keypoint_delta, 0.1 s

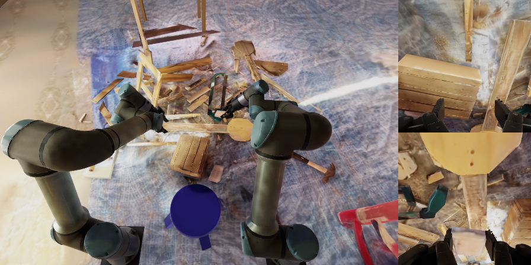R 119 996 804, -56 82 12, -22 -1 -98, 46. L -208 951 683, 47 89 0, 1 0 100, 70. Camera 1152, -2 83 56, 100 3 0

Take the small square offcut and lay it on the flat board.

R438493466486500449509501525 L566486516495502505495502496
